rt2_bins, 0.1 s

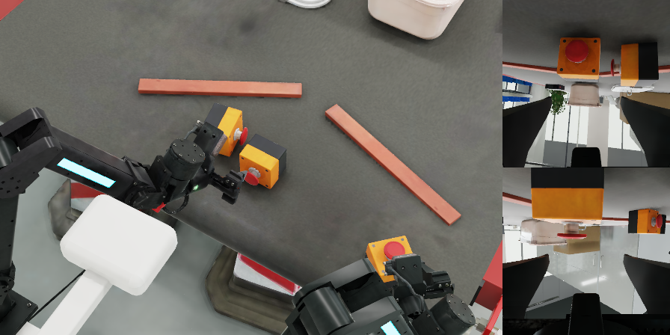R 419 -332 98, 74 61 -28, -64 77 -3, 83. L 444 39 116, 85 -14 -51, 13 99 -6, 84. Camera -297 -466 1350, 50 30 -81, 52 -86 0

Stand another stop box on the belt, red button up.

0 128 128 128 128 128 128 0 128 127 127 129 128 128 0
